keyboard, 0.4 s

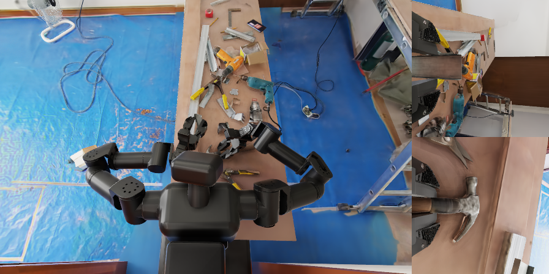R 54 1168 507, -63 76 -15, -24 0 97, 23. L -60 972 598, 31 17 93, 95 0 -32, 36. Camera 1182, -2 89 46, 100 2 0

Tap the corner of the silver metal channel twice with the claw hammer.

R> d3 r23 s1 x23 L> x36
